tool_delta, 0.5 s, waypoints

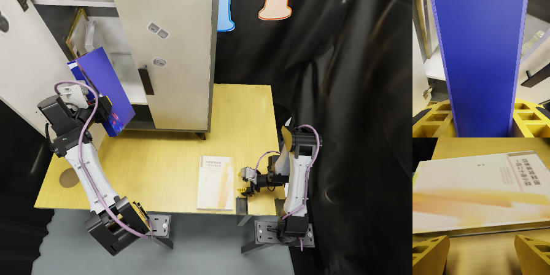R 173 1098 350, -83 54 10, 13 2 99, 67. L -331 656 479, 15 39 91, 94 -35 0, 33. Camera 1160, 1 88 47, 100 -2 0

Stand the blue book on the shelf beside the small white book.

R496535502513502505481 L569496545508530508467
